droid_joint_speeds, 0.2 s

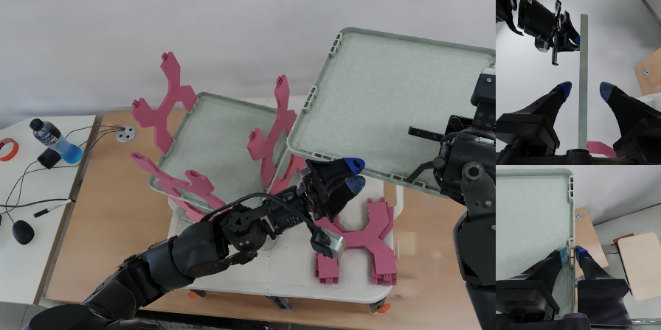R joints 51 73 -23 98 63 -30 -78, 363 -349 393, 67 -22 -71, -30 -95 1, 10. L joints -40 -5 61 98 52 -20 11, 305 -188 380, 51 -86 0, -1 0 -100, 49. Camera -3 -203 993, 44 27 -86, 14 -96 -23

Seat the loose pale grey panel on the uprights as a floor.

[0.00, 0.00, 0.00, 0.00, 0.00, 0.00, 0.00, 1.00, -0.09, 0.02, 0.01, -0.13, -0.05, 0.04, -0.02, 0.52]
